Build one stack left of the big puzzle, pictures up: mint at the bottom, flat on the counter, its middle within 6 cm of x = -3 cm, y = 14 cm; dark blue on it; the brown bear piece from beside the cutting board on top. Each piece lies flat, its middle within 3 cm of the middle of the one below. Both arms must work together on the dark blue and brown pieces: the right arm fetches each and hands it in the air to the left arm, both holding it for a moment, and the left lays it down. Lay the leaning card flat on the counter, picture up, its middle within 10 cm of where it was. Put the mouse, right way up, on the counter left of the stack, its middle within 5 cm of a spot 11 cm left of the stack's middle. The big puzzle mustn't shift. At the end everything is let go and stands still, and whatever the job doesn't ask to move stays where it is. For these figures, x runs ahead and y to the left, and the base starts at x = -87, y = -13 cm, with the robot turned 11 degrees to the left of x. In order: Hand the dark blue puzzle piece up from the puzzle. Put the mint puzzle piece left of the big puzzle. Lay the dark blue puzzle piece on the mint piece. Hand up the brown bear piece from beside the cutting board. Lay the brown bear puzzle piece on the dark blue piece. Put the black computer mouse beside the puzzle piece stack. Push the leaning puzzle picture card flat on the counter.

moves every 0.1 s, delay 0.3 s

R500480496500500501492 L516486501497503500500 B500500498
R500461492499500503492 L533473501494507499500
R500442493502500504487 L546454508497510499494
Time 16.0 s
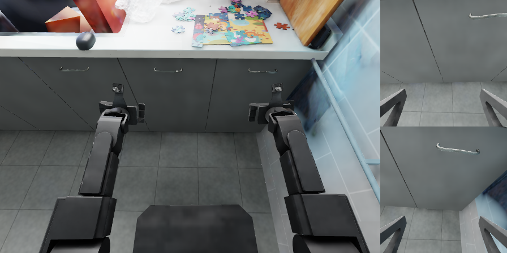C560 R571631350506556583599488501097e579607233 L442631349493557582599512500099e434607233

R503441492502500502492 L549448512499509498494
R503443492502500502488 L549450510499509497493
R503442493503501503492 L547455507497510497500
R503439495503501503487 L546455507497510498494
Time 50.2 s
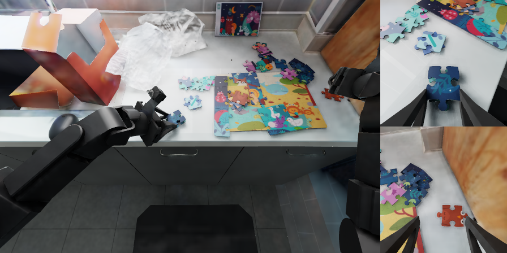C561 R608588339525563574595500468062e597594234 L484601314565562545557500418041e392578244

R505518497497501501500
R504517496497501501500
R503516495497501501500
R503517495
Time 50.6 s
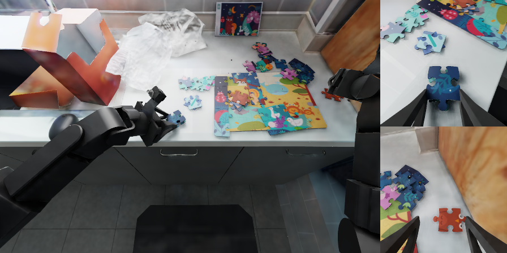C561 R610590341525562574595500468062e596594234 L484601314565562545557500418041e392578244

R504517495
R503517495
R503514495
R502511495
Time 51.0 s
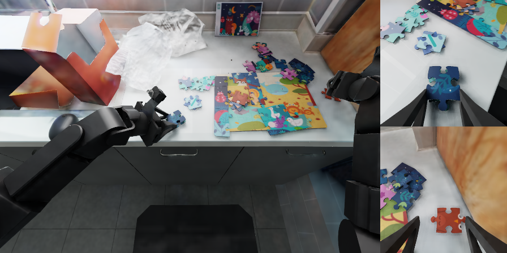C561 R610593341525563574595500468062e596594234 L484601314565562545557500418041e392578244

R501509495
R501509495
R501509495
R501509495
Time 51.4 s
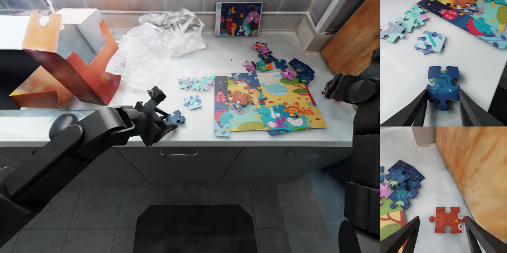C561 R611593341525563574595500468062e596594233 L484601314565562545557500418041e392578244

R501507497
R501503498
hold
hold
hold
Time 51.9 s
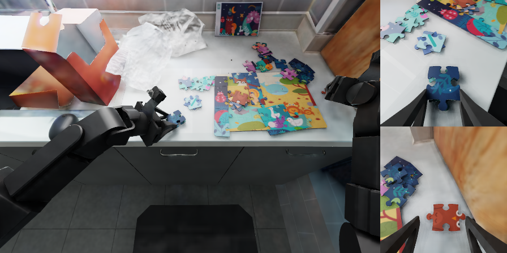C561 R611595340525564573594500467062e596594232 L484601314565562545557500418041e392578244

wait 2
R500504500
R500508499
R500512498
R499512498
R498508500
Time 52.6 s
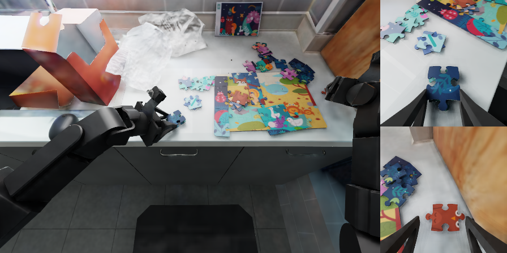C561 R612596340526563573594500467062e596594232 L484601314565562545557500418041e392578244

R498507500
R498507501
R498507500
R498508500
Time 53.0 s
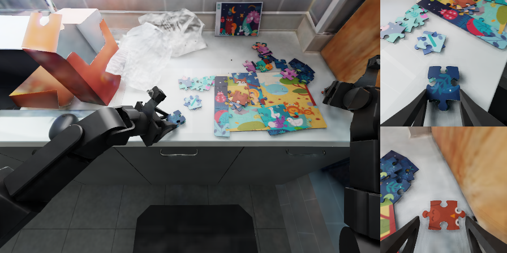C561 R612599339526564573594500467062e596595230 L484601314565562545557500418041e392578244

R498509500
R498508500
R498506500
R498502500
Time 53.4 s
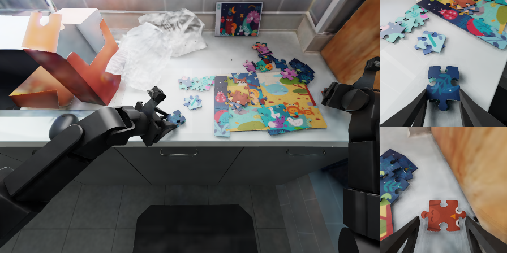C561 R612601339526563573594500467062e595595230 L484601314565562545557500418041e392578244

R497501500
R497502500
R497501500
R498501500
R498501501
R498501500
R498501500
hold
R499501500500499500495 L500500500500500500514
R499501500500499500495 L500500500500500500508
R500501500500500500492
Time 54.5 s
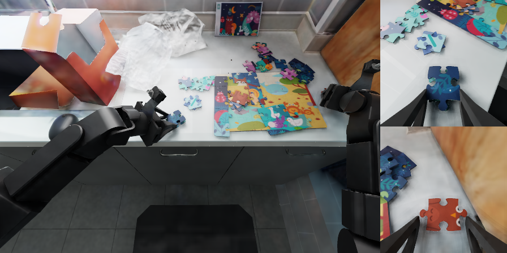C561 R612602339525564573594500467061e595595230 L484601315565562545557500418043e392578244

R500500500500500500492
R500500500500500500492
R500500500500500500492
R500500500500500500492
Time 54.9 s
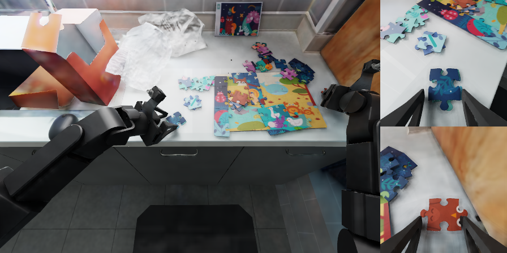C561 R612602339525563573594500467051e595595230 L484601315565562545557500418049e392578244

R500500500500500500492
R500500500500500500492
R500500500500500500495
R500500500500500500495
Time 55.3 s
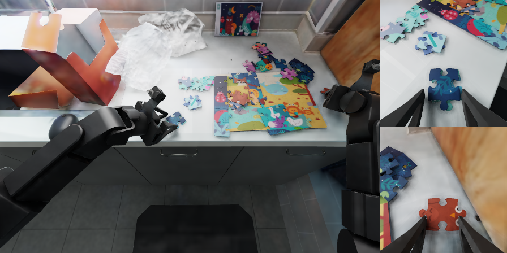C561 R612602339525563573594500467042e595595230 L484601315565562545557500418049e392578244

R501495502499500500506 L500498499500500500509
R501490503 L500496499500500500509
R498484503500499499500 L502489500500500500509
R494479502 L504482500501501500505
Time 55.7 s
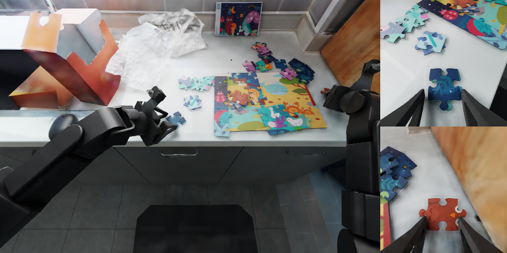C561 R612602339525564572594501467042e595595230 L483601315564562545557500418054e392578244

R486473501503494497500 L511473503504505499505
R479467501505490496500 L516464506506509499500
R475469499506486496500 L523463511510513499500
R475476497505482495500 L528469511511516500500
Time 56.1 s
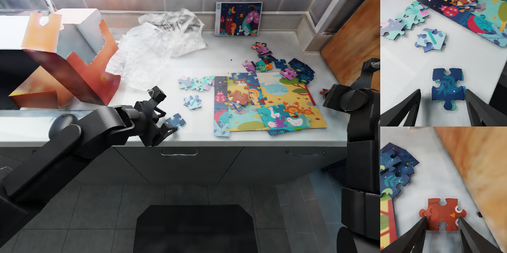C561 R609600339522566571595500470042e596595230 L483600314563564543556500417061e392577247

R476481495504482494500 L530478510510517502500
R475482496505482494500 L527481514510516502500
R472481496506481494500 L526482516510516502500
R472483496505482494500 L526483515510516503500
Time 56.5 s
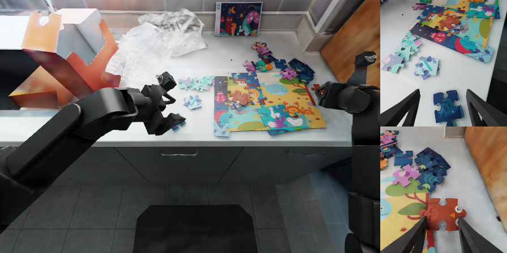C561 R596594337504562578600498496042e599593227 L494589318572560536535514407062e396574259

R472483496504482495500 L527483515510515503500
R471483496504481495500 L527482515510515502500
R473484496505482494500 L521485512507513502500
R472485496505482495500 L515488511506509502500
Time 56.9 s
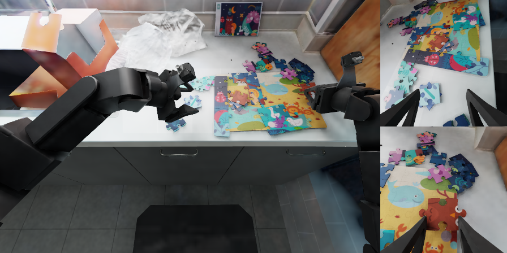C561 R584592336488560579598494519042e604590225 L503584322576559528514526405062e400571270

R470485495504481496500 L508492507504504501500
R472484496505481495500 L505495503
R472482498506482494500 L503495501
R471479500506482495500 L502495501
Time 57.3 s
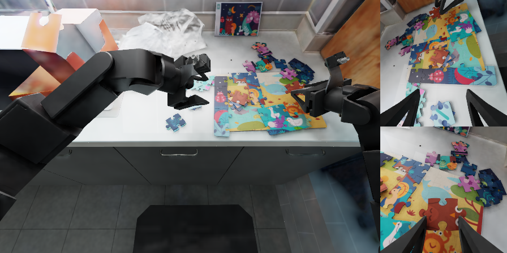C561 R572590333470558575589489544042e609586226 L509581325578558522501533406062e405568279

R470479500506481496500 L502495501
R473481500506481495500 L503495501
R473483500505482495500 L502495501
R474485500505483496500 L502496500
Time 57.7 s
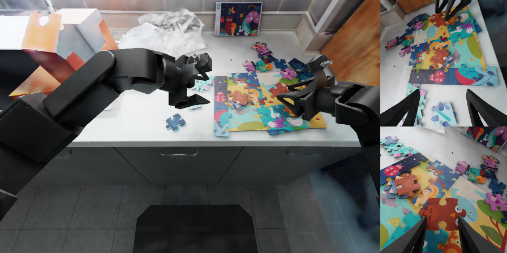C561 R560587330453557568574483565042e613583231 L509581325578558522501533406062e405567279

R475486500505482496500
R476488500504482495500
R476487502504483495500
R475487501504483496500
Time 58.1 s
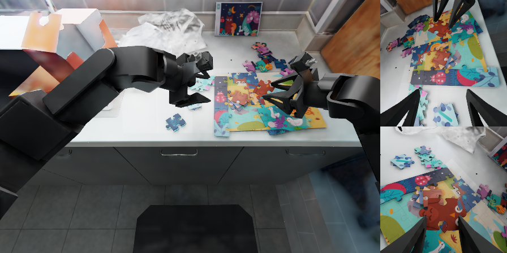C561 R545583327437556553549476584042e615579241 L509580325578558522501534406062e405567280

R475488500504483496500
R477489501504484497500
R484490503503490498500
R486491503502492499500
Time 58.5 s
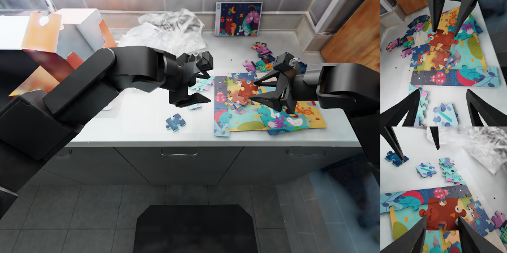C561 R534581325428558538525470592042e615576251 L509580325578558522501534406062e406567280

R486492501503491498500
R487490503503492498500
R489490503503494499500
R492492503502495499500
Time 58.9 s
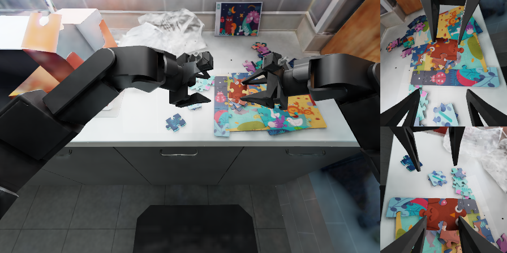C561 R528580324425559529511469594042e613574258 L509580325578558522501534406062e406567280

R493493502502496499500
R493492503503496499500
R493492502503495499500
R493492503502495499500
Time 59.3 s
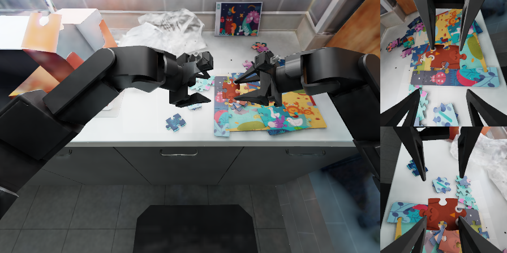C561 R525579324424560524505468595042e611573262 L509580325578558522501534406062e406567280

R496493504502498499500
R499493504
R500495503
R500495503
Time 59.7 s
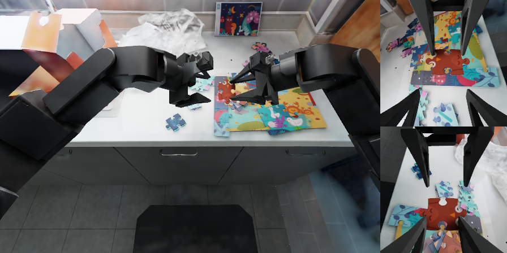C561 R522578324423560520499467595042e610572265 L509580325578558522501534406062e406567280

R501494503
R500494503
R501495502
R501496501
R501498500
hold
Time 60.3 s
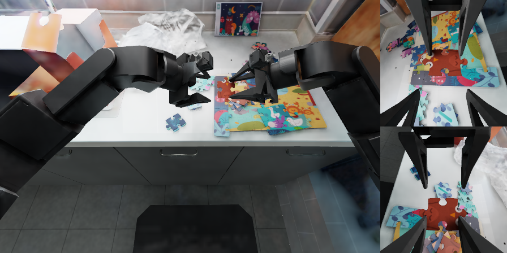C561 R522577324423560521500467594042e610572266 L509580325578558522501534406062e406567280

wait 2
L505498499
L510497499
L510497498
L508498498
L505499500
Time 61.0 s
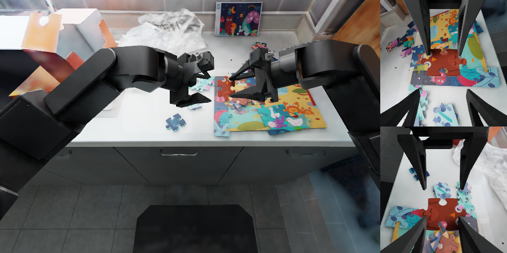C561 R522577324423560521500466594042e610572266 L511580325578559522501534406062e407567281

L507498499
L506498500
L505499500
L505500500
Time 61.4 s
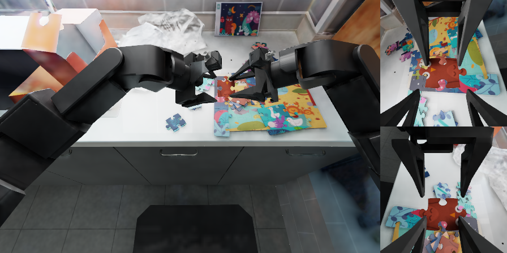C561 R522577324423560521499466594042e610572266 L514579325578558522500534406062e409568282

L505501500
L503501501
L499501502
L498501503500499501495
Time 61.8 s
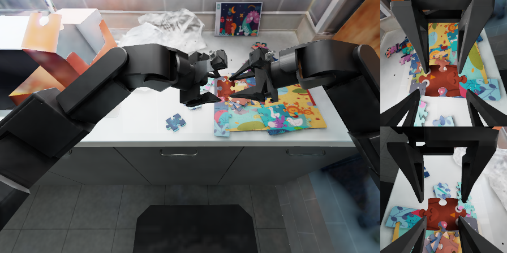C561 R522577324423560521499466594042e610572266 L516578324579558521500534406062e411568283

L498502502500499500495
L498502502499500500492
L498502502499500501492
L498502502499499501492
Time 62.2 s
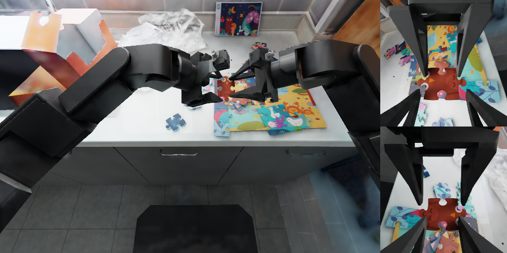C561 R522577324423560521499466594042e610572266 L517578324579558521500534406056e411568283

L499501502500499500492
L499501500500500500492
L499501500499500500492
L500501500499500500492
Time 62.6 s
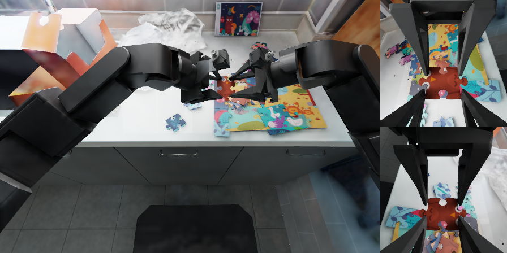C561 R522577324423560521499466594042e610572266 L517578325579558521500534406044e411568283

L500501500500500500495
L499501500500500500495
L499501500500500500506
hold
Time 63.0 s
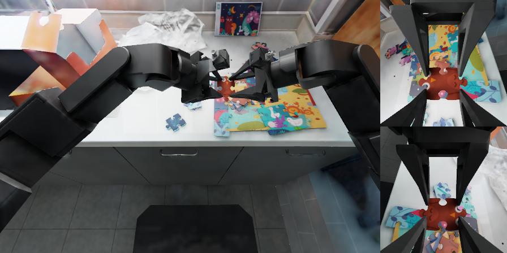C561 R522577324423560521500466594042e610572266 L517578325579558521500534406042e411568283

hold
hold
R500500500500500500520
R500500500500500500520
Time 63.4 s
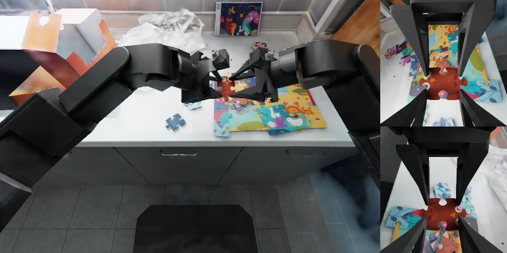C561 R522577324423560521500466594042e610572266 L517578325579558521500534406042e411568283

R500500500500500500512
hold
hold
hold
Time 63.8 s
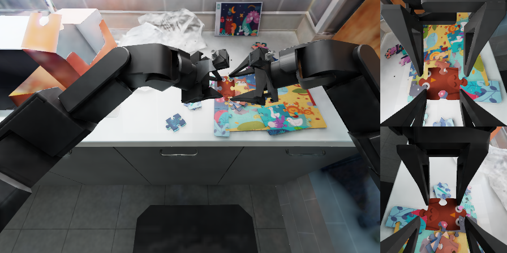C561 R522577324423560521500466594060e610571266 L517578325579558521500534406042e411568283

R507499502 L493500499500499500500
R514498504 L485500499
R526499512497504501500 L473504496497495499500
R534499521495508503500 L467506493495491498500
R535500530492513505509 L468507488493488497500
R531501534490515507509 L473505486492486497500
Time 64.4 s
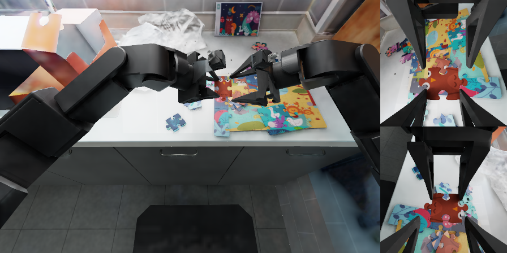C561 R526577325422560521500467594060e612570265 L510580325578559524505532405042e406568279

R520502523493510504505 L486500488495492497500
R519503525493510504506 L487500487495493497500
R521501530492512507505 L481501490493488496500
R519502525493510505500 L483504488495492498500
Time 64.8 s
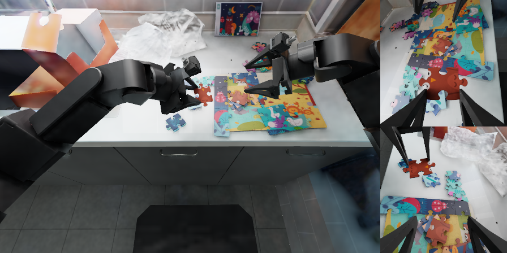C561 R534577334422557526514476596068e614568265 L501584321575560530519523405042e399571270

R519502525492510505506 L484505487495492498500
R520501530491512507506 L481502490494487496500
R517503525493510505500 L484503488495492497500
R517505524493510505506 L486504487494492498500
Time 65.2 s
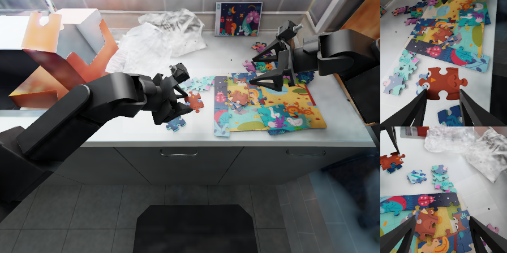C561 R541577344422554531529487595076e614567266 L494586319571560538538514408042e396574260

R518503529491512507506 L483502491493487497500
R515501524493510506500 L488502489495492497500
R516501524494510506506 L490508489497495498500
R517503528492512508505 L489510494497493498500
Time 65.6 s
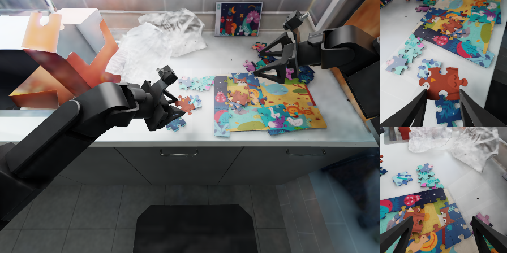C561 R546579352423553536541497591082e614566268 L489589317566561543551505414042e393576254

R515502524493509506500 L490510493497495499500
R516502524493509506506 L494511496
R517502528492511507506 L494512500
R514502523493509506500 L493514499
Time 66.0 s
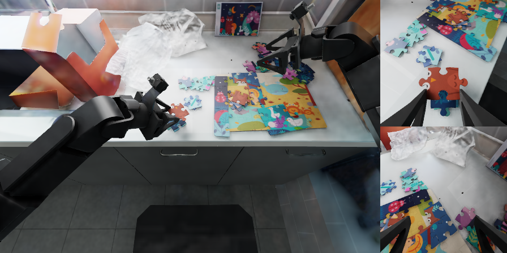C561 R552579362425552541552508585088e612565272 L486594313565562544557499418042e392577247

R513502519494508506506 L492514500
R512502518494508506506 L495509501
R511502518495508506500 L496509500
R509500516496507505500 L497509499
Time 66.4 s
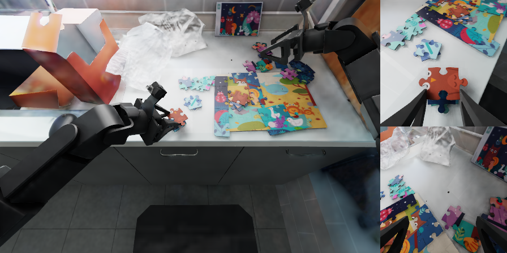C561 R557580370427551545561518577095e610563275 L485597313566561545557499418042e392578245

R508501512496505504500 L497507499
R506500510497504504500 L497506499
R506500509497504504500 L498505499
R505501509497504504500 L498505499
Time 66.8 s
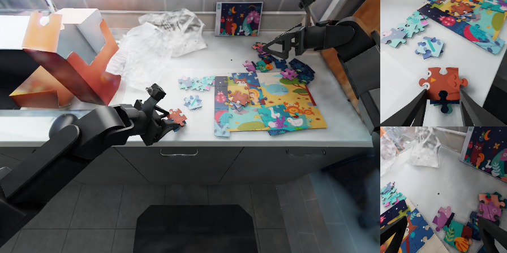C561 R560581375429551548565523572096e609563277 L484598314565561546558500418042e392578244

R505500509497504504500 L498505498
R505500509498504504500 L499505498
R504500507498503503500 L498505498
R503501504498502502500 L499504498
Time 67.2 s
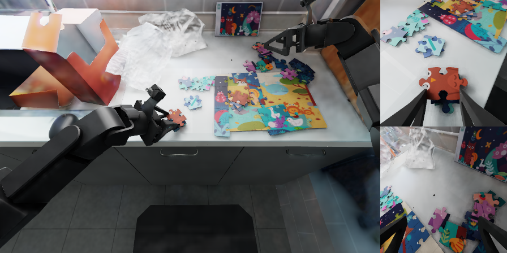C561 R562581378430551549568527569096e608562279 L484599314565561546558500418042e392578244

R501500502 L499504498
L499503498
L499503498
L499502498
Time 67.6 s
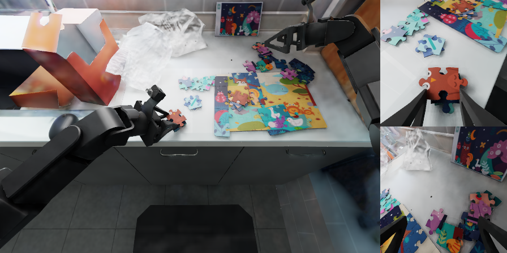C561 R563581379430551550568528567096e608561280 L484599314565561546558500418042e392578244

hold
hold
hold
hold
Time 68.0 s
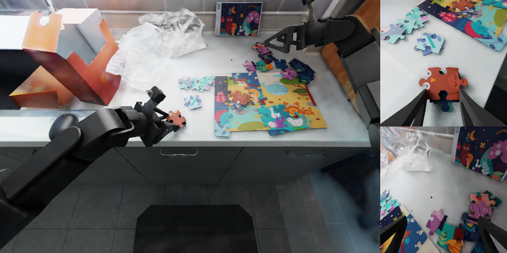C561 R563581379430551550568529567096e607561280 L484600313565561546558499418042e392578243

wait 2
L499500500500500501514
L500499500500500501506
hold
L501498500
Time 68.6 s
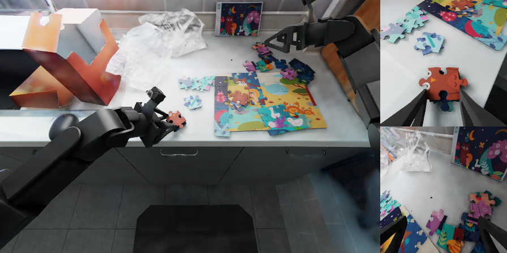C561 R563581379430550550568529567096e607561280 L484601313564562546558500419048e392578243

L501498500
hold
hold
L501497500500501500510
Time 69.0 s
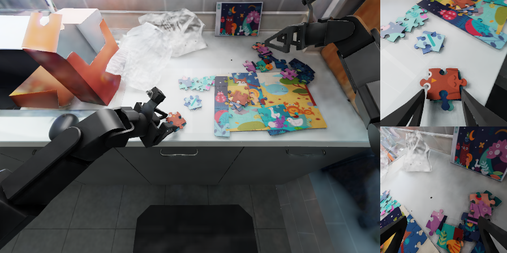C561 R563581379430550550568529567096e607561280 L484601313564562545558500419050e392578243

L501496500500501500510
L500489500500500499510
L500480501501500499505
L495467501502499499510
L490459502502497498509
L477463503503493499511
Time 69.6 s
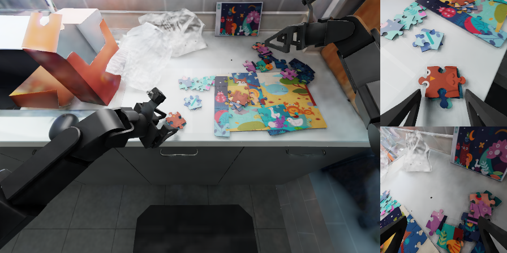C561 R563581379430550550568529567096e607561280 L483599312563564544558499418062e390577243

L469473502503490499507
L475484499502492499500
L475494494500492499506
L470495495500490499506
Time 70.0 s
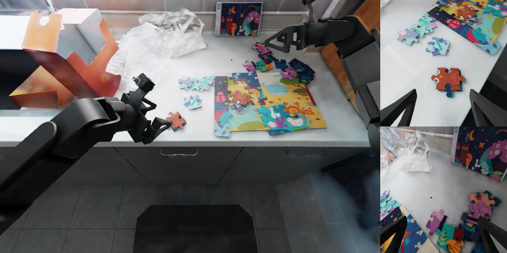C561 R563581379430550550568529567096e607561280 L474588313558563552566501425073e386573240

L462496495499489500500
L476496496499493499500
L477496497500493499506
L471496497500490499506
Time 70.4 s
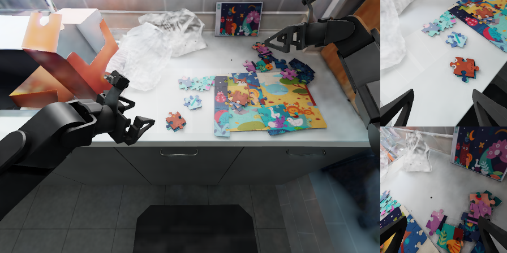C561 R563581379430550550568529567096e607561280 L463588312551563558575500434078e381569233

L462498495499488501500e489485471
L476497496500493500500e494492480
L478496497501493498505
L470496497500490499505
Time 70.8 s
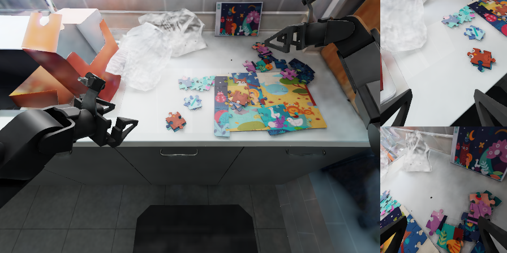C561 R563581379430550550568529567096e607561280 L451588311542564564583501444083e377563225

L461498496499488501500
L476496497500493499500
L476497496500493499506
L469497497500489499506
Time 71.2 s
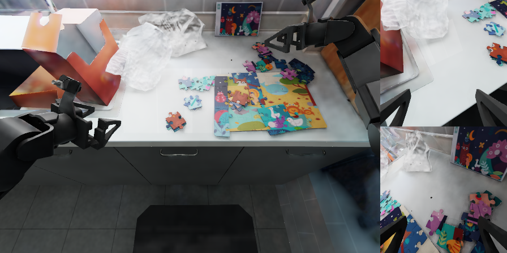C561 R563581379430550550568529567096e607561280 L439588310534564569590500456087e374558217

L462499496499488501500
L476498498500493500500
L475498498500492500506e500495485
L470499498499490499506e502497483
